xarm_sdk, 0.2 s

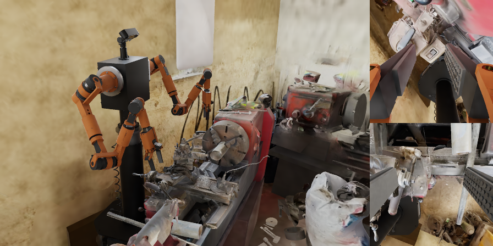R 383 -401 -12, 24 3 -97, -4 -100 -4, 73. L 385 417 -21, -2 6 -100, 61 -79 -5, 36. Camera 992 -1675 725, -32 88 -34, 94 34 0
right.set_servo_cartesian([383.5, -400.7, -12.3, -177.7, -14.0, -2.9])
right.set_gripper_position(850)
left.set_servo_cartesian([384.8, 417.1, -20.7, -176.9, -1.3, 37.8])
left.set_gripper_position(417)

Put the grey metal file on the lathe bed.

left.set_servo_cartesian([394.2, 430.6, 30.0, -178.0, -5.4, 33.5])
left.set_gripper_position(438)
